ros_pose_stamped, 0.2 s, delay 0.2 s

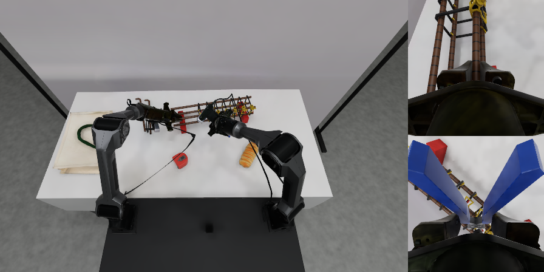R 408 -80 174, 62 0 -79, -60 65 -47, 43. L 467 116 110, 32 -66 -68, -95 -19 -26, 12. Camera -161 3 1003, 51 -1 -86, -1 -100 1
right_pose: {position: {x: 0.4077, y: -0.0796, z: 0.1736}, orientation: {x: -0.394, y: 0.859, z: -0.138, w: 0.296}}
right_gripper: {position: 0.0429}
left_pose: {position: {x: 0.4674, y: 0.1157, z: 0.1096}, orientation: {x: 0.675, y: -0.619, z: 0.372, w: 0.149}}
left_gripper: {position: 0.0120}

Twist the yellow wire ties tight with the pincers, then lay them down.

right_pose: {position: {x: 0.3999, y: -0.0720, z: 0.1673}, orientation: {x: -0.238, y: 0.923, z: -0.045, w: 0.299}}
right_gripper: {position: 0.0000}
left_pose: {position: {x: 0.4672, y: 0.1157, z: 0.1096}, orientation: {x: 0.675, y: -0.619, z: 0.372, w: 0.149}}
left_gripper: {position: 0.0000}
